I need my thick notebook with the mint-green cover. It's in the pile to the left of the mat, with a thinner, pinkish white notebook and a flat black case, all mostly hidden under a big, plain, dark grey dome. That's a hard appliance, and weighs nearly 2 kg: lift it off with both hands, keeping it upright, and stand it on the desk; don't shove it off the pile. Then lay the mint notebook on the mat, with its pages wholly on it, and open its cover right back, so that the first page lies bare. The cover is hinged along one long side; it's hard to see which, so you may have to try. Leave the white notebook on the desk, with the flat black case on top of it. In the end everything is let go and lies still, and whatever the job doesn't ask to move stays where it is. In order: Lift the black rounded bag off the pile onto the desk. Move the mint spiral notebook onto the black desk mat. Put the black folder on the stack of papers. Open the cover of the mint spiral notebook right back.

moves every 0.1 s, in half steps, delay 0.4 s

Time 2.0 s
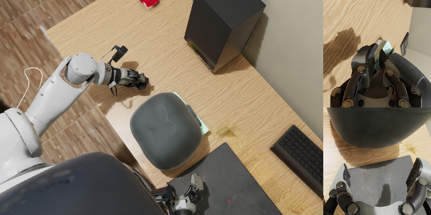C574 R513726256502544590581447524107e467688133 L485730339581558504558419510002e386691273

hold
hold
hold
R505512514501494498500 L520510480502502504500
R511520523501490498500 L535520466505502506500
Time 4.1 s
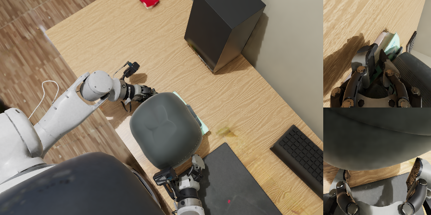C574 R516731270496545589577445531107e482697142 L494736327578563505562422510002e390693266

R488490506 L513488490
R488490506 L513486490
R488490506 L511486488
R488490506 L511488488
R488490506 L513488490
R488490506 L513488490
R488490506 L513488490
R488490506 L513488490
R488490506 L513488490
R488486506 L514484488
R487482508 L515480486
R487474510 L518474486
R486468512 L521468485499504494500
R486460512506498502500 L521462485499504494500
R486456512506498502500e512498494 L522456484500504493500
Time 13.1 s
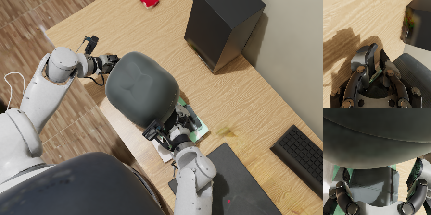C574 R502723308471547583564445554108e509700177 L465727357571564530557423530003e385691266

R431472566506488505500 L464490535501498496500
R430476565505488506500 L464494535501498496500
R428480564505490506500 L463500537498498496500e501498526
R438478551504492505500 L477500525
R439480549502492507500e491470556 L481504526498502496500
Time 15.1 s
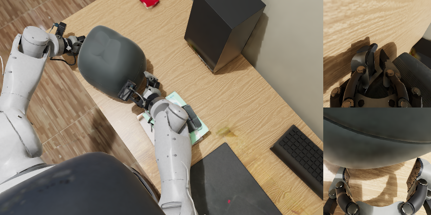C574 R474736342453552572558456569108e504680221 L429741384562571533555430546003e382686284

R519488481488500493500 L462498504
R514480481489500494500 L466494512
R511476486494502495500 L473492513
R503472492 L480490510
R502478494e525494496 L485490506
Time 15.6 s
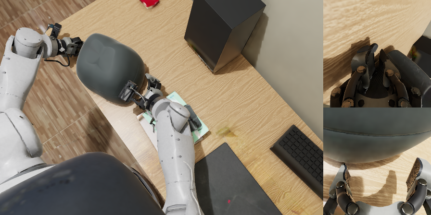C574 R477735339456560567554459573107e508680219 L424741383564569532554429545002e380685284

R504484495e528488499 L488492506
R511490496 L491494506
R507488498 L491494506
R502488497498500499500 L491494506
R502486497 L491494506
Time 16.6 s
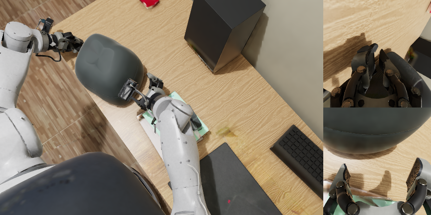C574 R479727336458564564553460575107e514680216 L418738386564569532554429545002e377683287

hold
R504498495499504502500 L505488506496506502506
R508498489499510504500 L513474512494512505506
R513496480500520510500 L531448528494522508512
R517496473498526513500 L541436533492530511510
R522492467497534518494 L561418538495538516521
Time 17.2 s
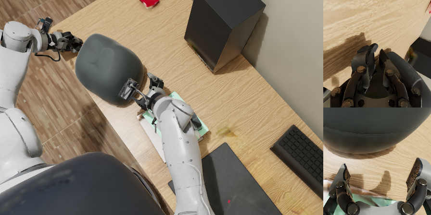C574 R480726335458564564554460575107e516680216 L417738386564570532555429545003e377681289

R525486463497540520494 L577408537497544520516
R524482461497540525492 L595406526503548520527e517406605
R525478463497542528495e482536447 L601408518509548519519e524402592
R528474469497542528494 L603426499515546521528
R525474469495538526500 L608432488519544521519
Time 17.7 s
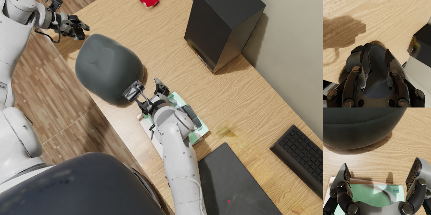C574 R485724330468562572573467560103e516687206 L427723392562577510571438534025e377671307

R527472473494536528493 L617444472523542519528
R525470476494536528495 L619448464525540516519e534458535
R527472477494536528493 L619464446525538516528e531466528
R524472478496534529495 L612472439527536517519
R528476476496534529500 L610486425524536515511
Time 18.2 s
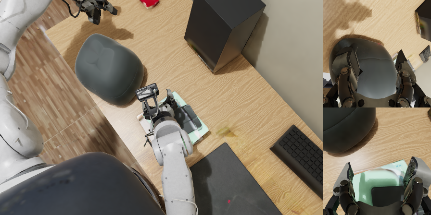C574 R492718323482559578594486532094e511695196 L450705394550586496586450500063e383653325

R531480475495536531500 L610492415520534513500
R533486472495536531500 L601506403516532512500
R533490469495534531500 L595512396513532510500e549502514
R537498463495534531500 L579526387505530506500e542502511
R543504459496536532500 L566534384498528506500
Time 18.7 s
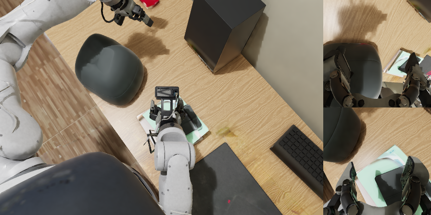C574 R501712316494561579599514497085e503698191 L480697379534594503586470460099e394649332

R547514453496536532500e453510476 L552548376489528502500
R549524447495536534500 L541556371480530497500
R551534441498538533500 L518566371470528493500e501526488
R551538438499536532500 L506568375463526490500e488526486
R546542442497530528500 L488564399464522491500
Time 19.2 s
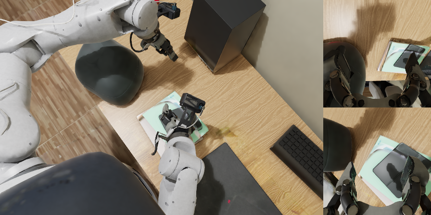C574 R511711307502564577586539466085e495701187 L500703352528596499575477438099e405653334

R544540448498526523500 L483558415466518489500
R531530461500520517500 L483542443473512490500
R521524471500514510500 L486530462479508492500
R509512484501506506500 L495514484491504496500
R503504492 L498506496
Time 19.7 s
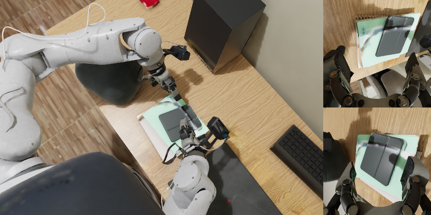C574 R523719293507566574559557443085e485702180 L503718322532588465556453432099e405660331

hold
hold
hold
R498526503 L502524497500498500500
R495550506500496500500 L502548491500496500500
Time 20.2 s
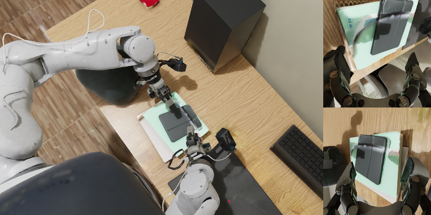C574 R527723289508567574550561439085e482702177 L501723316534582453550442435099e403664328

R493544502 L497540490
R494532505 L501530488
R492528511 L510528490
R485524514 L510524483
R485512514 L509514484
R486502512 L510504487
R488498509 L509498484
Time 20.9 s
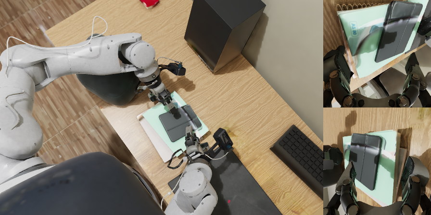C574 R526731290507567574552561440085e481702177 L501731314535582454551443436099e403666326

R486496509 L510494483
R483492513 L513490480
R483486513 L513486480
R484480511 L511480481
R483472513 L510472483
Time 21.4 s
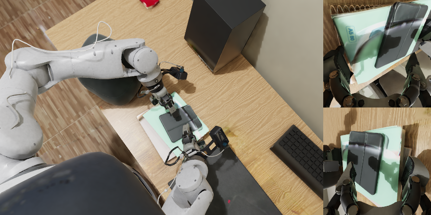C574 R524733292508567574551561439086e480702178 L503733312534583455552444436100e405668325

R483466513 L509468484
R484470515 L508476486
R486482512 L507486488
R487490510e507500500 L507490488
R484490511 L505490486
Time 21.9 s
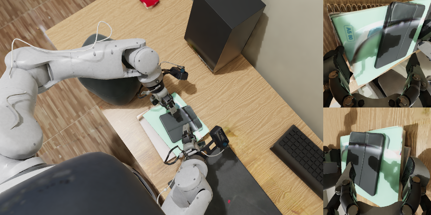C574 R524732292509568573551560438087e480702178 L503731311534583456553444436101e405668326

R484492511 L506490485
R483492510 L506490485
R483492510 L506492485
R483492510 L506492485
R483492510 L506492485
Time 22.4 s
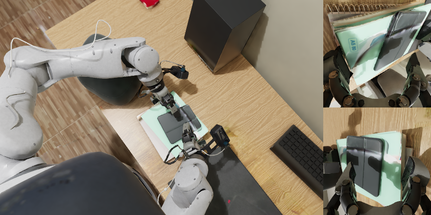C574 R524730292509568573551560438087e481702178 L503730312534583456553444436101e405667326

R486492509 L506492485
R484492511 L506492485
R483492510 L506492485
R483492510 L506492485
R480492513 L509490482
R476490515 L512488477
R478484513 L511484478
R476480512 L509480477495504496500
R476474515503496502500 L508474479495504496500
R476468515503494502500 L510470480496504495500
R478472516506494502500 L511476481496504495500
R480478517506494502500 L509484482495504496500
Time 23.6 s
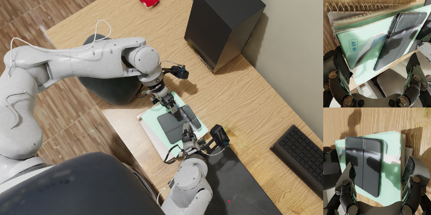C574 R524730292510568573551559437087e481702178 L503729311534583456553445436102e405667326

R476484515505494504500 L507488480
R476484515505494504500 L507490480
R478484516505496504500 L509490482
R478484516505496504500 L509490482
R479484515506494502500 L508490479
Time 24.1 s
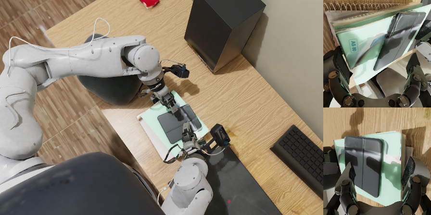C574 R524728292510569572551559437088e482702179 L504727311534583456553444436102e405667327

R479484515506494502500 L508490479
R479484515505496504500 L508490479
R479484515505496504500 L508490479
R478484513505496504500 L508490479
R478484513506494502500 L508490479
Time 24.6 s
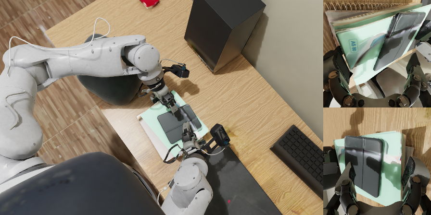C574 R524727292510568572551559437088e482702179 L504726311534583456553444436102e405666327

R479484515506494502500 L508490479
R479486515505494504500 L508490479
R479486515505496504500 L508490479
R485486506505496504500 L516490472497504498500
R491486498505496504500 L521490465497504498500
R503486482505498504500 L534490448496508495500
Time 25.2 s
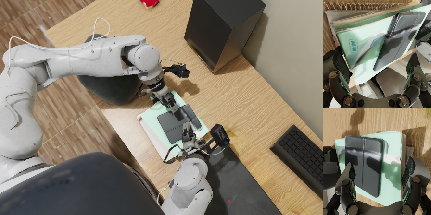C574 R524727292510568572551559437088e481702178 L504726311534583456553444436102e405667327

R514486471505500504500 L544490438496508495500
R523486459504502501500 L554490428495510496500
R526486455 L557488423495510496500
R517488463505500504500 L550488430495510496500
R519490464 L548488431496510495500
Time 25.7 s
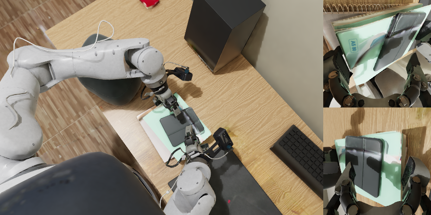C574 R527727288510568572550559437088e482702176 L507727308533583456553445435102e408668326

R523490459505500504500 L554490428495510496500
R527488453503502502500 L558490421495510496500
R526488455503502502500 L557488420495510496500
R528488456506500502500 L555488422497510498500
R528490456506500502500 L555488422497510498500
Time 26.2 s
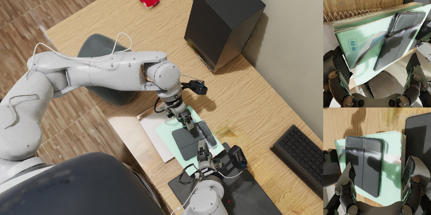C574 R536727276513568572547559435088e483703169 L517726297532583454550445433102e418672324

R508490479 L537488443495508496500
R510490480505500504500 L536490442495508496500
R518492469505500504500 L544492433497510498507
R529492457504502501500 L555490419497512498500
R510490480 L536488442495508496500
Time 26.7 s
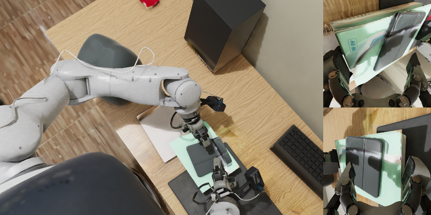C574 R548727261518568571544559432088e484702160 L530726282529583453546444431102e433675319

R510494480505498504500 L534490441495508496500
R519496471506498505500 L543494432497508498500
R524498468505500504500 L548492426497510498500
R519500471503500502500 L544494431495510496500
R517500473506500502500 L543496432495510496500
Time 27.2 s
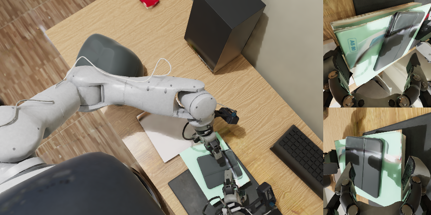C574 R556728250521568570541559430088e485701156 L539727272527583451544444429103e444676314

R510500480506500502500 L534494438497508498500
R503498492505498504500 L525490449497506498500
R492504507505496504500 L515496464495506496500
R488508516506496502500 L509504472496504495500
R486504519506496502507 L503508475497504498500
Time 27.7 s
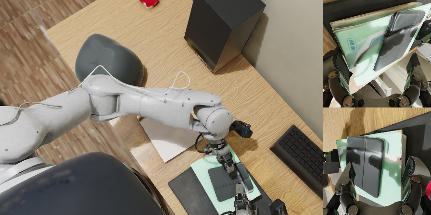C574 R565729239523568569538559429088e486700152 L548729261525583450541444428103e454675307

R484502518505494504500 L502510477497504498500
R485498516506494502500 L503508480497504498500
R486496515506496502500 L501508481495504496500
R490498510505496504500 L501504486495504496500
R492500507505496504500 L500502490
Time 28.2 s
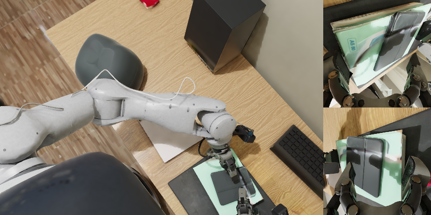C574 R567732236524568569538559428088e486700151 L550732259525583450540444427103e457675304

R496502502 L500502497
R500504497 L499502504
R506502489 L496498512
R510502480 L490496520
R511482478498500499514 L489470522500500500514
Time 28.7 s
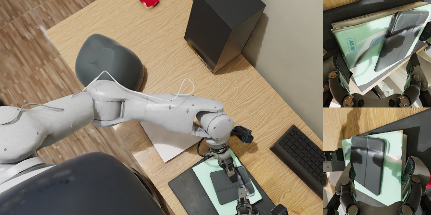C574 R567732236522567571539561430087e486700151 L550736259525582449538443427102e456676304

R510466480 L490448517
R507472490501502498495 L500458510500500500495
R505490496501502498487 L501484506500500500487
R500500500500500500491 L499498502500500500491
hold
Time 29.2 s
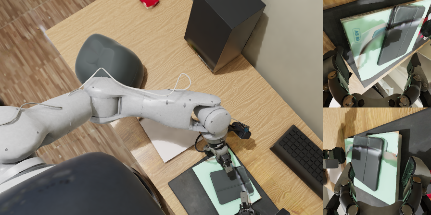C574 R568730233521567571539561431094e487700149 L548733263525582448538442428108e454676306

hold
hold
R496498505500500500535 L492486514498498499500
R494498511498500499535 L485472526498496499500
R487496520494502498524 L474446555497490498500
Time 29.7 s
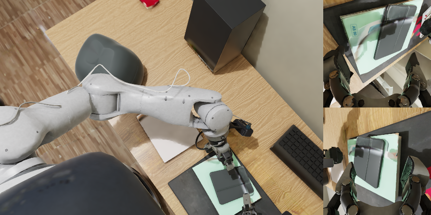C574 R568728232521567571539561431086e487700149 L548729264525582448538442428100e453675308

R483492530494502495506 L465426571495486496500
R476488542490500493500 L458416591496484495500
R474490545486500492500e514502505 L453414594496484495500
R473490547482500487500e522502507 L452420599496482495500
R476494542476502482500 L451426596496482495500
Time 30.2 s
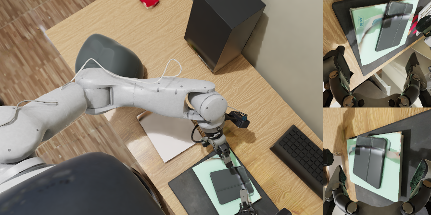C574 R567728234523569569539559429120e488700149 L544721271528580448541441431100e447674314

R479500539470502480500 L451438596496482495500e425466541
R482504534467502481500 L450444598496482495500e425462537
R489508524465502479500 L451454600496482495500
R496512519464502478500 L452460599496482495500
R498512513468502479500 L452470592495482496500
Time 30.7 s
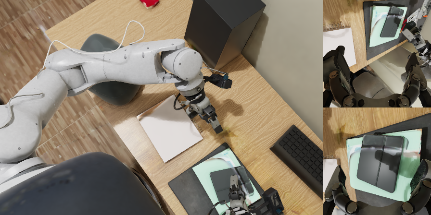C574 R562727243533577554541540418120e491700152 L532701294539577449549436441100e430668325

R499510512473500483500 L456474587495484496500
R498510509481500489500e476510547 L468484563497488498500e457470511
R500506507486502492500e456512547 L478490546498490499500e470472510
R492508504494502501500 L488498523
R495504504 L496500509
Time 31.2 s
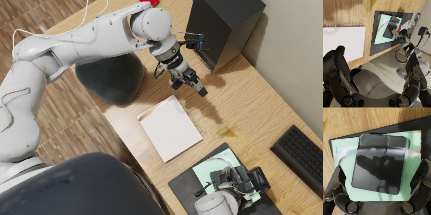C574 R560730247549583528542506409120e501701159 L520690317550573453554431451100e414661331

hold
hold
hold
R500516500
R503532500500502500500
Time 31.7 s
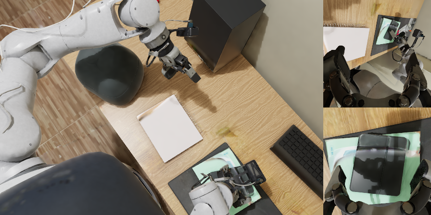C574 R560731248553582521542496409120e497702166 L516688325553572455556430455100e408657332

R500534497499504502496e458504513
R500526497e453504517
R494518501502502501494
R496510499500500500494
R497506500499500502494
R500502500500500500494e478500513
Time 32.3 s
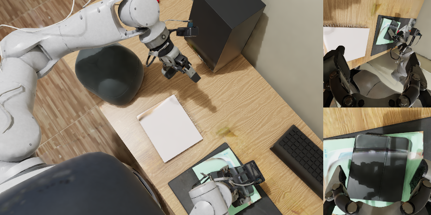C574 R561735248553582520541496409118e494703167 L516688325553572455556430455100e408657332

R502500501500498500494e475500514
R497502500502500501494
R495502504499496502495
R495504506499494502495
R496504509500490500507
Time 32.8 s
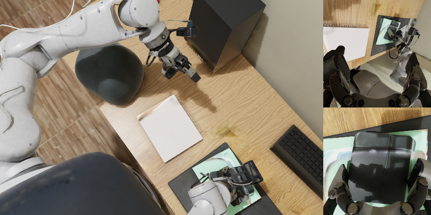C574 R561737248554582521541496409110e489703169 L516688325553572455556430455100e408657332

R496504512500488500500e485500506
R496504512499486502500e486500509
R495504514500486503500
R495504516500482503500
R497504518500480500500
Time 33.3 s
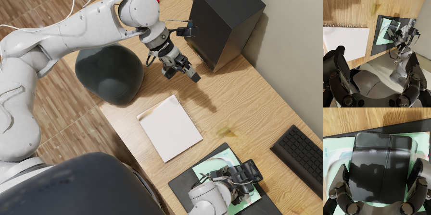C574 R561737249553582523545496411108e489703169 L516688325553572455556430455100e408657332

R499504519500478500500
R498504523500476500500
R498504523500474500500
R498504523498474499500
R498504523497474500500e512500507
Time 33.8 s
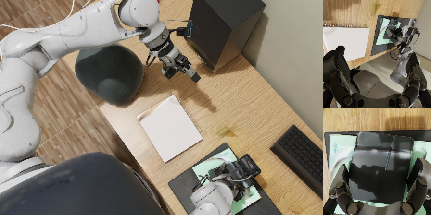C574 R560737253549582530556496417108e489703169 L516688325553572455556430455100e408657332

R498504526499472502500e512500507
R497504525502474501500
R498504523500474500500
R498506523500474500500
R497504525500472500500
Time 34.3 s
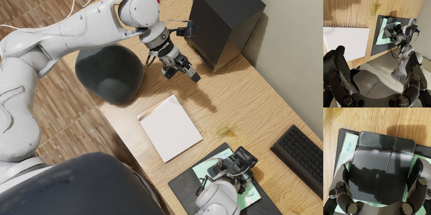C574 R560737259540582540575496434108e495703168 L516688325553572455556430455100e408657332

R497504525500472500500
R497504525500474500500
R497504525500474500500
R495504524500474500500
R495504516500484500500
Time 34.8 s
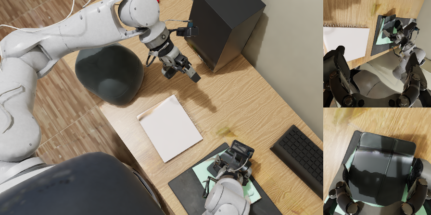C574 R559737265530582549588496453108e501702168 L516688325553572455556430455100e408657332

R496504515500486500500
R495504516500482500500e523494502
R495504516500482500500e526492502
R496504512500488500500
R494504511500488500500
